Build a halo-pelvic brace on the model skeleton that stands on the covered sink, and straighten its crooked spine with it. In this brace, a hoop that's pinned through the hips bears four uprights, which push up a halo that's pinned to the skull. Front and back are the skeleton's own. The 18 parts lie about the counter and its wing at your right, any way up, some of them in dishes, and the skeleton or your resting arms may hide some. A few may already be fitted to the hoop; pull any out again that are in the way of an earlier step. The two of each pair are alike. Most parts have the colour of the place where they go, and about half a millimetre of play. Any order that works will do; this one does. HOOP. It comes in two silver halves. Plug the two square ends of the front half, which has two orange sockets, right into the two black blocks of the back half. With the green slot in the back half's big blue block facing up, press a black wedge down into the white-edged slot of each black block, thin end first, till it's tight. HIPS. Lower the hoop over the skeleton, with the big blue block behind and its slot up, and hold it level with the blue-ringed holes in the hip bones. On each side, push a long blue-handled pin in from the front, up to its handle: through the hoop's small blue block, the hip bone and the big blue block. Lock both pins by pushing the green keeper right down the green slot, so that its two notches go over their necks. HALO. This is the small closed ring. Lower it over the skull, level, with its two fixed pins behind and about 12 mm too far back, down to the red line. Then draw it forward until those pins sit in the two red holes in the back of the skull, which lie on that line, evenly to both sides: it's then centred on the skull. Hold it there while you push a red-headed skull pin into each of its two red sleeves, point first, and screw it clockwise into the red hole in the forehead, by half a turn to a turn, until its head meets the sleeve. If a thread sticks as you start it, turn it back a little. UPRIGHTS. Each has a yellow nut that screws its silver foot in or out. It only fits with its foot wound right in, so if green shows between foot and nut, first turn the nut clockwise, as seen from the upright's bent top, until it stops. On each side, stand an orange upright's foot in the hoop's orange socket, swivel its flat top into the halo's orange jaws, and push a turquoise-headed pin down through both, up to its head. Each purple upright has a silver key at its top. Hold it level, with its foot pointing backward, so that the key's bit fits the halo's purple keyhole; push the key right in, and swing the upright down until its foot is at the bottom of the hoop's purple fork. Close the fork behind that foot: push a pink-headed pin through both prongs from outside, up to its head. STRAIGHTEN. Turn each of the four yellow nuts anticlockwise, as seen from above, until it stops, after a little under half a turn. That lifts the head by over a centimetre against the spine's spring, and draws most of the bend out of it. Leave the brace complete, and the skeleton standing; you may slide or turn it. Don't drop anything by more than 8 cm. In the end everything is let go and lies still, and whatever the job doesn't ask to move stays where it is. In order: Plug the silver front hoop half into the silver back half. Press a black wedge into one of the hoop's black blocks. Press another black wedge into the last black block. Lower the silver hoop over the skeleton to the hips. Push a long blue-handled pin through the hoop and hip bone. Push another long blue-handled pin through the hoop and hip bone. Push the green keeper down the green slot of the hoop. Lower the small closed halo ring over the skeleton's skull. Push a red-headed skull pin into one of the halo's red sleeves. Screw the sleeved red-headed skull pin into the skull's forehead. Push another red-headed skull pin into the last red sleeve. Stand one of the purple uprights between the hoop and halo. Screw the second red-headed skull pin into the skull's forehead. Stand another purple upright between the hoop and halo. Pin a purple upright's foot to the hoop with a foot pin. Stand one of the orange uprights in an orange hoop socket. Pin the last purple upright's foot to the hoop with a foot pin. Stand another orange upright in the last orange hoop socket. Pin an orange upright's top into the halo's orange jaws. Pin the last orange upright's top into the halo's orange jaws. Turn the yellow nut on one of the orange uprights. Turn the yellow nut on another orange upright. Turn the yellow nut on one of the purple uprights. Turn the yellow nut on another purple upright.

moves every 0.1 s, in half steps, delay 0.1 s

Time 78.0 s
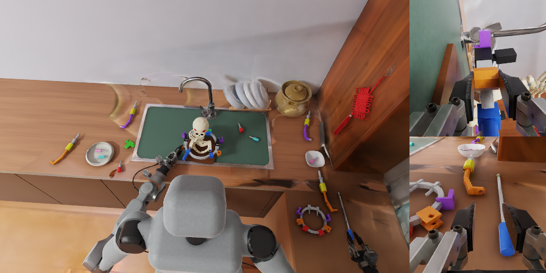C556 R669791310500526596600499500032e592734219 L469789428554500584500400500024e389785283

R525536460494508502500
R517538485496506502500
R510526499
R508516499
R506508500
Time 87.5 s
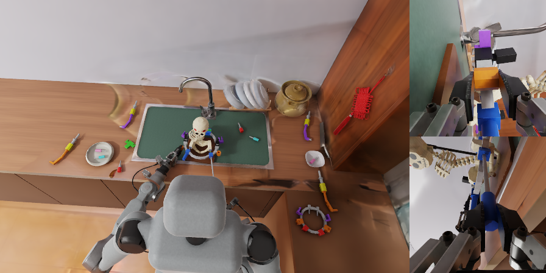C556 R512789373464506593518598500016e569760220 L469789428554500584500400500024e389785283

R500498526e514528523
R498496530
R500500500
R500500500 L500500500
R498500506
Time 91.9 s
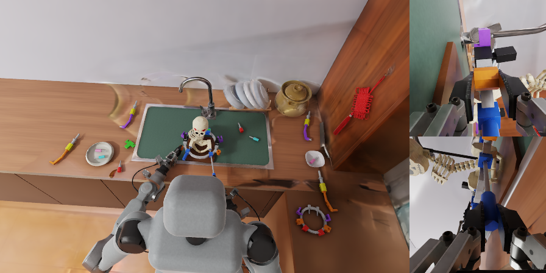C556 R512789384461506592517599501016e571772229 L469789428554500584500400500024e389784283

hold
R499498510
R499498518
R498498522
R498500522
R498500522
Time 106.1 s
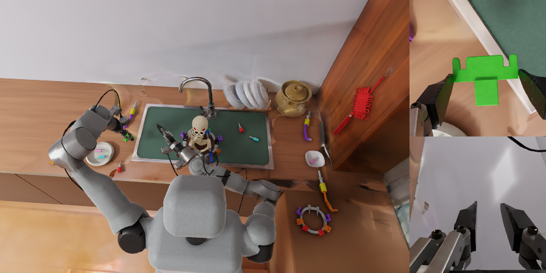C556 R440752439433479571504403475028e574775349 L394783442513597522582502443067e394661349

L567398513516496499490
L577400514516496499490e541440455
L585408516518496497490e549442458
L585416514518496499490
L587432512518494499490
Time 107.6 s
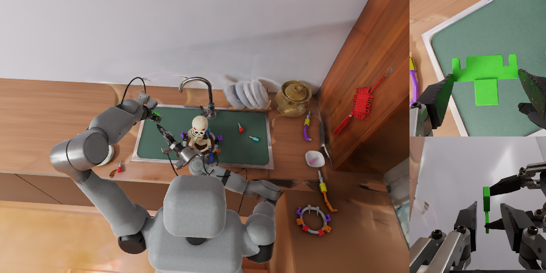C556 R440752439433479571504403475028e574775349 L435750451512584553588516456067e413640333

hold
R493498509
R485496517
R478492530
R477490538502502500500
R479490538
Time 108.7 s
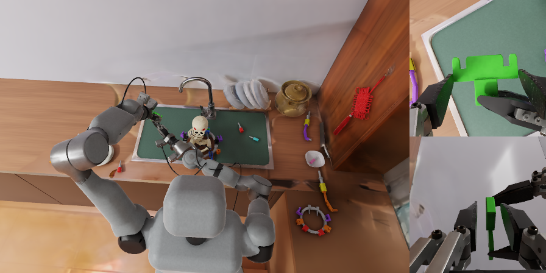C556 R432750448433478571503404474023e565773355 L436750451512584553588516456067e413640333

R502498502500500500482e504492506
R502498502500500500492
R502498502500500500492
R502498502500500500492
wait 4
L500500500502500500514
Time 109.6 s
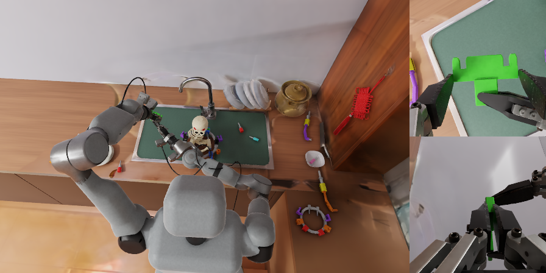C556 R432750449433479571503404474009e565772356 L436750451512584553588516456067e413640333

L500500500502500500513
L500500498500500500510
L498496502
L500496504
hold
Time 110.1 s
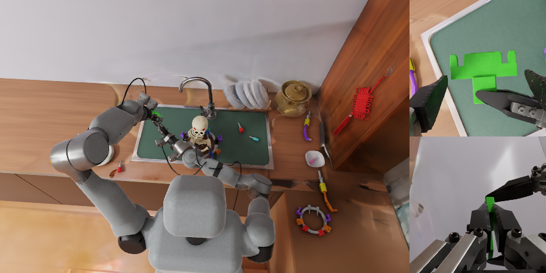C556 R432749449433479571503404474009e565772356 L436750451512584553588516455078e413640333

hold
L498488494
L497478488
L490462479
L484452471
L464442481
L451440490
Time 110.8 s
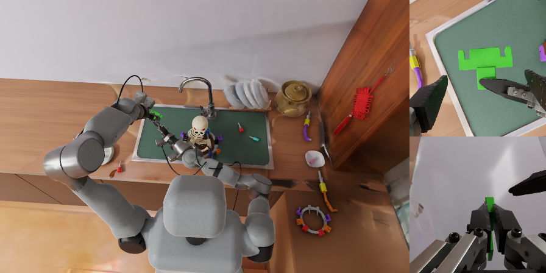C556 R432749449433479571503404474009e565772356 L433742447512584553588516455078e412638326

L436438501e502490470
Re505490508 L430436507e508490477
R512484499490498503492e519482509 L444456508
R522462498482496503492 L466474507
R542424495468492506492 L490492501
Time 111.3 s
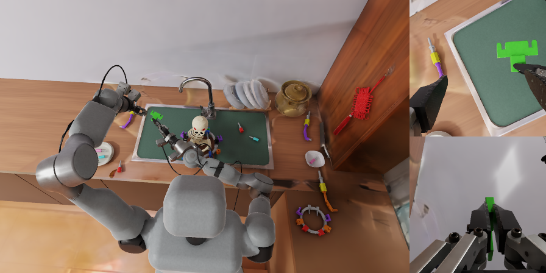C556 R434749449433483572504402480009e568770357 L420729447512584554588516455078e411636320

R556400492457488509492 L494498500e526492502
R572374495453486514492 Le530490504
R576374496451486516492 L496502498
R585394508455490515492 L498506498
R585416516457492515492 L500504500
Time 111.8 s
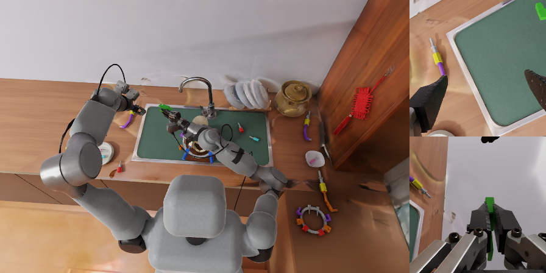C556 R449728448425507566512404525009e579760359 L419728447512583554588516456078e414635320

R592446529459494517492
R599464541461498517492
R606494550461500517492 Le514496503
R606506554461502519492 Le516496503
R596534547461500519492
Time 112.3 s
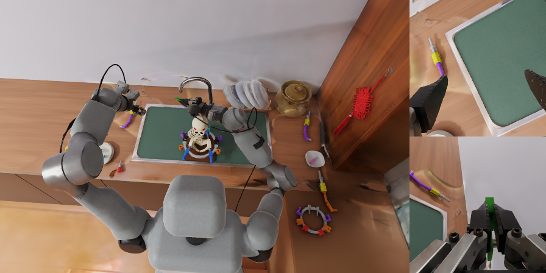C556 R472719454420519556523422559009e586754358 L420729447512584554588516455078e415635320

R583550538461498517492e507514487
R568578527455496513492
R560588520453492514492
R547612509449490510492
R540626503447488510492
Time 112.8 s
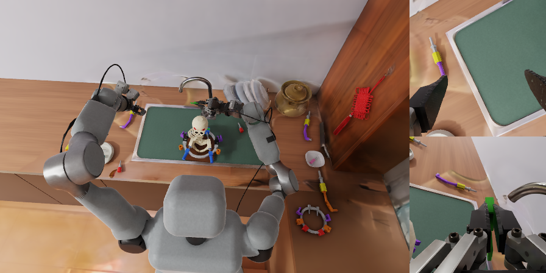C556 R490736460414528542526453584009e588756356 L419729447512584554588516456078e416635321

R528632494446486508492
R520634493446486508492
R516614495456488507492
R514596499466492505492
R510566501480496501492
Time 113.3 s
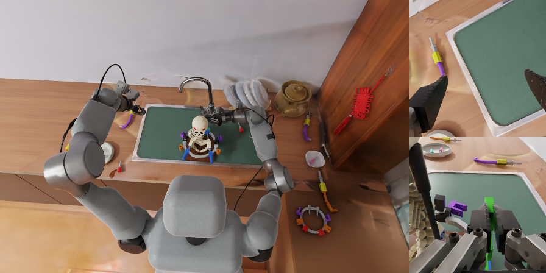C556 R495766457408534517516495599009e583758358 L419729447512584554588516456078e416635321

R502544502492500501492
R500522502
R498516500e508490501
R498506500e508488503
R502504502
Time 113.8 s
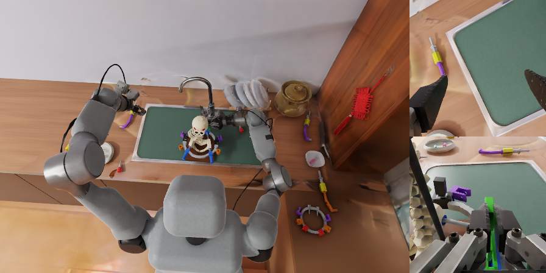C556 R496775457407534514515501599009e582758359 L419729447512584554588516456078e416635321

R500498504
hold
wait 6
R500502500
R500504502
hold
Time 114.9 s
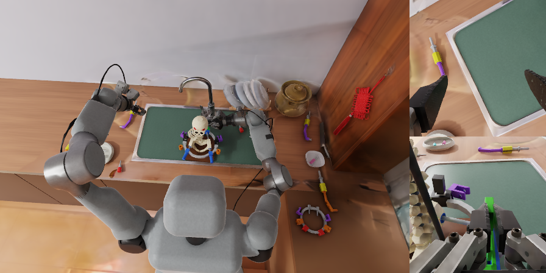C556 R496775457407535514515501599009e582757359 L419729447512584554588516456078e416635321

hold
hold
hold
R500506498
R500510500
R502516500
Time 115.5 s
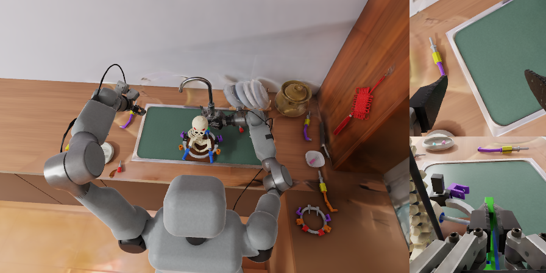C556 R496776457407535514515500599009e582757359 L419729447512584554588516456078e416635321

R502520498
R502516498
R502516498e506494500
R502514500e506494500
R502514500
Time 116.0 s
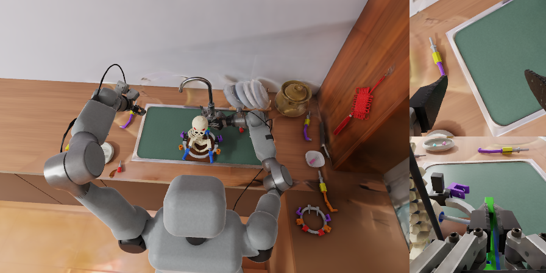C556 R496776457407533514515500599009e582757359 L419729447512584554588516456078e416635321

R502514500
R502514500
R502514500
R502514500
R502514500
R502512500
R502512500
R502514500
R502514500
R502508500
R502502500
R502496500498500498492
R502492500496498498492
R500490500e506482506
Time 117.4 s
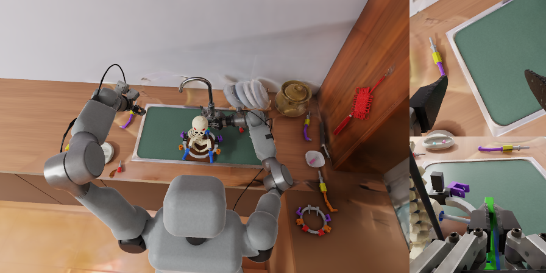C556 R496777457407535514515501599009e582756360 L419729447512584554588516456078e416635321

R500492502e508488503
hold
R504498502
hold
hold
hold
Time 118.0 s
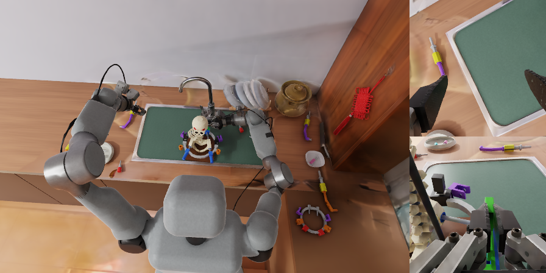C556 R496776457407535513514502599009e583754361 L419729447512584554588516456078e416635321

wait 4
R500502500502502500492
R502506500
R500510496
R500510496
R500508498
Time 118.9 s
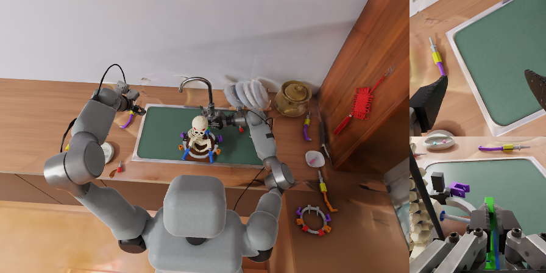C556 R497776457407535513515501599009e583754360 L419729447512584554588516456078e416635321

R498508498e512494497
R498508500e512490499
R500512502
R500506502
hold
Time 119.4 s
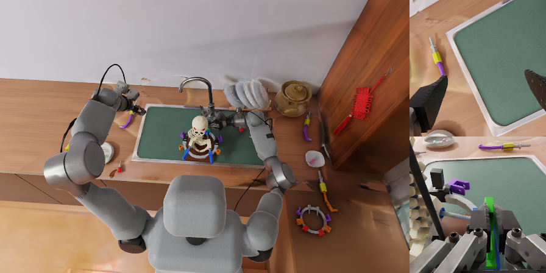C556 R496778457407535514515501599009e585753360 L419729447512584554588516456078e416635321

hold
hold
R500504502502502498492
R500508502
R502512500
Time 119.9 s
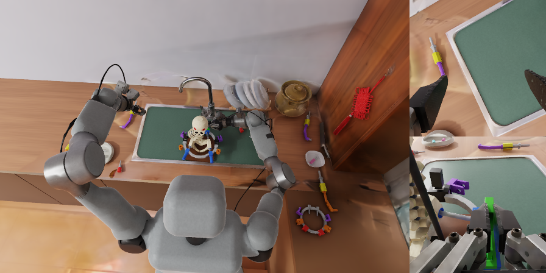C556 R496778457408535514515500599009e585753360 L419729447512584554588516456078e416635321

R502514498
R500516498
R500518496
R500520498e506496500
R498522500e504494502
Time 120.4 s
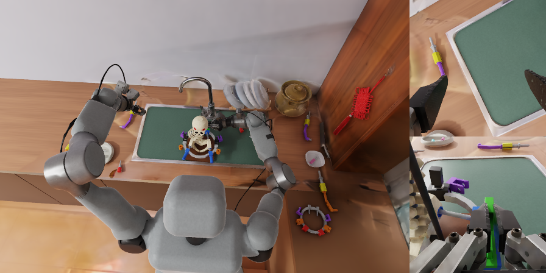C556 R496779457407535515516500599009e585754359 L419729447512584554588516456078e416635321

R498526500
R498520502
R500516500
R500518498
R500514498
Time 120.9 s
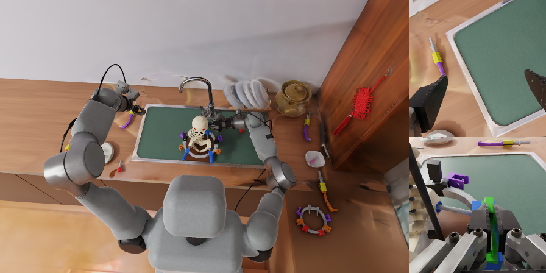C556 R496781457408535514515500599009e585753360 L419729447512584554588516456078e416635321

R500514500
R500514500
R500514500
R500514500
R500514500
R500514500
R500514500
R500514500
R500514500
R500514498
R500514500
R500514500
R500512500 L490504495502498498460
R500510500 L479506488502496498460
R500506500500502498514 L452516471504492496468
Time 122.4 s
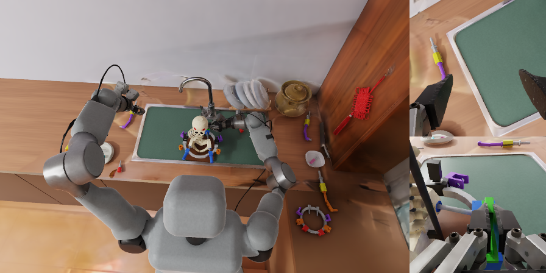C556 R496781457407535515515500599009e585753359 L418729446512583554588516456059e415635319

R500502500500502498513 L433522463506490496487
R500502498498500498511 L416534450506488496500
L414536444508486493500
L419546436507484491500
L427556433510484493500
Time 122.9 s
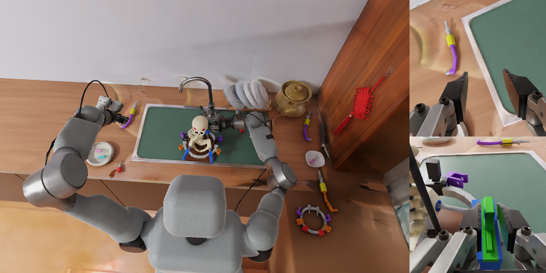C556 R497782457408536515516500599021e586753359 L400735437509579561593515466037e406637310

Re506488502 L441564428510484493500e443524438
Re508488501 L448568426507484491500e445528440
R528492498 L461570429507484489500
R550480494 L463572429509484491500
R570468477500502498519 L468584420509484491500
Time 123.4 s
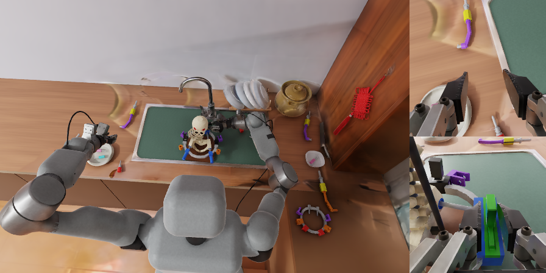C556 R499781456408537514516500599021e589751358 L385750420504572569597513481037e394642297

R575458458498504494519 L469592412509482489500
R581456434497506490513 L481600409509480487500
R580458418497506486500 L489604411509480489500
R581466408495508484500 L510608413507482489500
R582470410495508482500 L524610414505482490500
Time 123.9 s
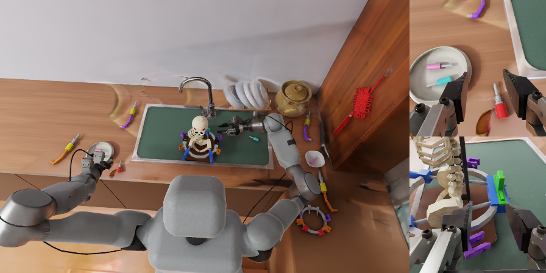C556 R522772444413546519523501597039e608746343 L378772401497564577600508498037e384650293

R572482416495508484500 L531600432503486490500
R563484425495508486500 L532590447501490490500e431576513
R557492430495508488500 L521572480502492494500e434582499
R555492434495508488500 L514558505502494496500
R562494423493508488500 L507530512
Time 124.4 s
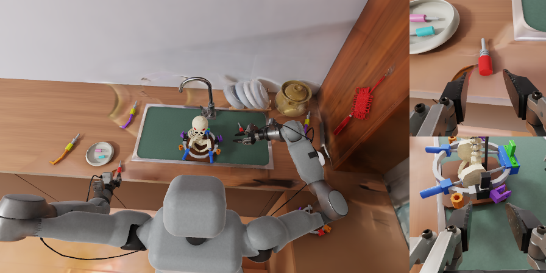C556 R542767426423558525532501595039e624737321 L383793390492561579600502508037e369665297

R568492415493508490500 L504512506
R575492406491508491500 Le490516477
R577494400489508491500 Le490518471
R579494398489510493500 L500498504
R577496396490508495500
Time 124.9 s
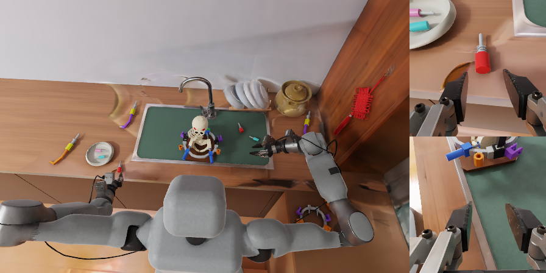C556 R562765404432567528540503592039e631724296 L384796391492561579600502509037e365672295

R576498394488508495500
R577500396488508497500
R577500398490508497500 Le494514474
R579504398490510497500 Le494514472
R579506398492510499500e458410417 L500496502
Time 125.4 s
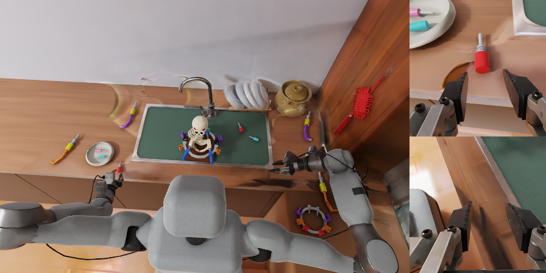C556 R583763379438574527546507588039e629705270 L384796391492561579600502508037e365673293

R581510402492510499500e455410429
R585518401492510497500
R587518405494510498500
R589524407496512498500 Le497510482
R590526413500512498500e462448473 Le497510480
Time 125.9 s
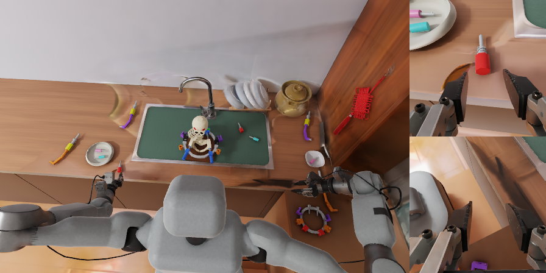C556 R605766354443578526552509585039e618688254 L384796391492561579600502509037e365673292

R590534415502510500500e469452486
R594544415502512498500
R596550417504512498500
R596548421506512498500
R593550425506510500500e507498514
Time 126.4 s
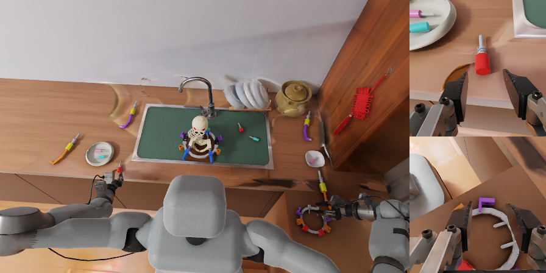C556 R628775333448579532557504582039e613682250 L384796391492561579600501509037e364674290

R591552427508510499500e514504521
R577558434504510498500 Le497508486
R562556447502510498500 Le497510486
R538544469502506500500
R525534482
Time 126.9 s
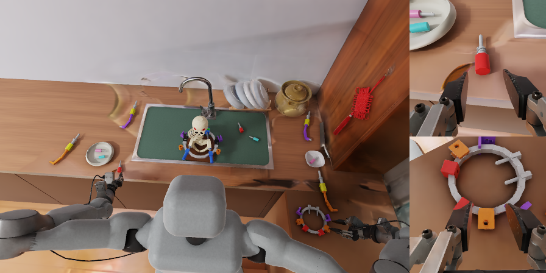C556 R647788318452579537560499580039e617685253 L384796391492561579600501509037e364675288

R514520493
R506512496504504502500e503520490
R502504500504504502500e499514488
R500502500
hold
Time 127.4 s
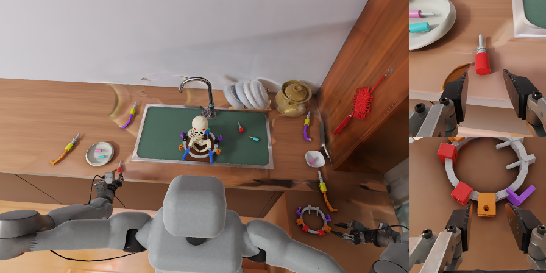C556 R649792316452579538560499580039e618689253 L384796391492561579600502509037e364676288

hold
hold
hold
hold
hold
hold
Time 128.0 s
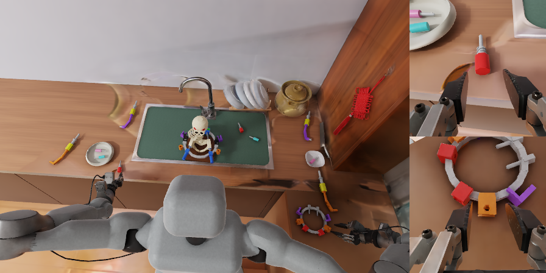C556 R649792316452579538561499579039e618689253 L384796391492561579600502509037e364676288

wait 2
R498510502 L499508508
R494522504 L497514518
R488536507 L494520531500502498500
R483542509 L493524537
R482542507 L489522537
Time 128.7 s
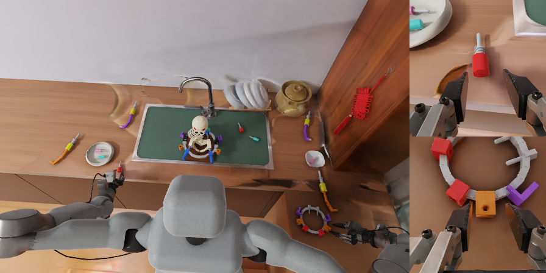C556 R649797317452579539562498579039e619690253 L384800395494561579600501508037e361680290

R484538505e506524498 L493520535
R490526503e503524492 L492512525
R492514507 L495506514500500498500
R496506502500500500474 L494502506500500500473
R498502500498500502474 L496500504500500500473
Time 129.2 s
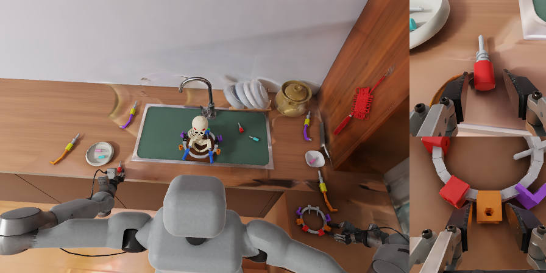C556 R646803319452578539561498579035e620694253 L383804400494562579600500507033e359687293

R498502500498500502482 L498500502500500500481
R498502500500500500490 L498500502500500500491
R498502500500500500490 L498500500500500500491
R498502498498500500490 L498500500500500500490
hold
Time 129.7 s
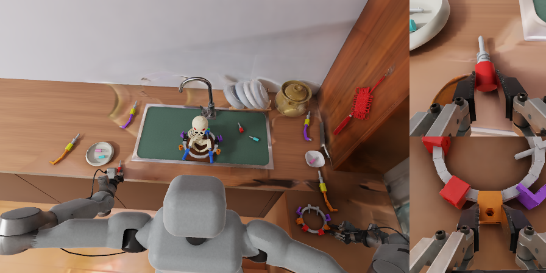C556 R646804319452578539562498579024e620694253 L383804401494562579600500507020e359687292

hold
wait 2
R500488498 L500486500
R498476498 L500474500
R494448506 L510450503502504500490
R491426515 L518432505502506498490
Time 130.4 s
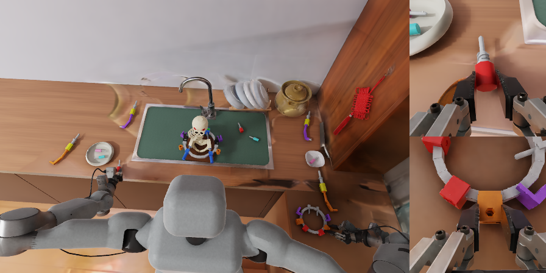C556 R645801318451579538561500579024e619692252 L382800400494562578600500507020e360684291

R474420532 L538424505500510498490
R459422543 L559426506500516496490
R432422557504496500490 L591428507499524492490
R417422568 L607430508499530492490e527462482
R407422577504494500490e472442502 L619428509499532492490e523468488
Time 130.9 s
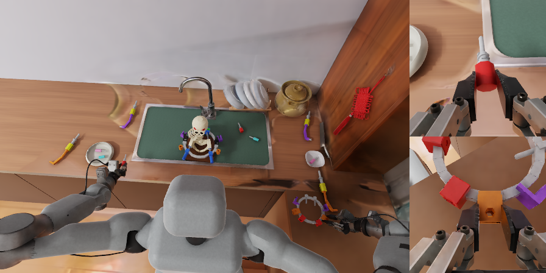C556 R635782327452579538562500579024e613684247 L397784401509563577600495493020e366673283

R405424577502494500490e473440512 L617434505497532492490
R405430573 L619432507497534492490
R403432575 L615430510499532492490
R401434577502494500490 L615428512499532492490
R402434579502494500490e492470521 L621428509499532490490e487514519
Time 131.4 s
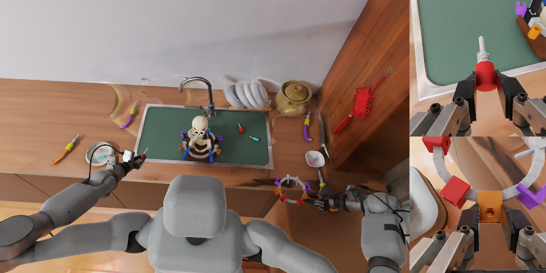C556 R612765346451579537560500580024e608674248 L426768402534565568593486466020e368671281

R402438579504494500490e496470526 L617426511501532490490e482520531
R403444575 L613434508497532492490
R411452569 L601440507499528492490
R420456562502494500490 L589444507501526492490
R436464551 L575458505500522494490
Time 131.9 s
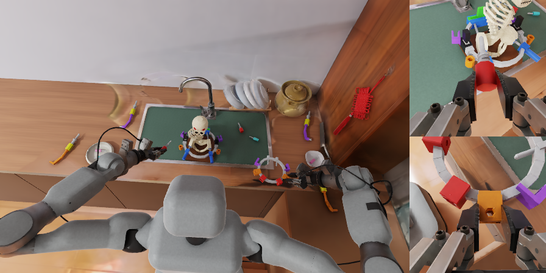C556 R589752364450579536558500581024e608670253 L454752403556562554579478443020e363678289

R443468546 L563462507500518494490e496502552
R447470544 L555468506500514496490e509476545
R445468544 L546476505498512498490
R438464551502496500490 L528486500498508498490
R428462557 L508496501e515472507
